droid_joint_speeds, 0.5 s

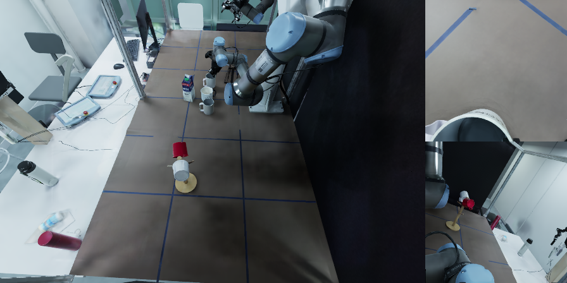R joints 34 -105 142 -15 91 -10, 332 -231 511, 49 83 -26, 80 -31 52, 88. L joints -22 -158 -66 -102 -101 -28, 409 -181 98, 11 -17 -98, -76 -65 3, 6. Camera 377 1132 1020, 2 -57 -82, -100 -4 1

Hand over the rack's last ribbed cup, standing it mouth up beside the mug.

[0.00, 0.00, 0.00, 0.00, 0.00, 0.00, 0.00, -0.01, -0.01, -0.04, 0.05, 0.00, 0.00, 0.59]
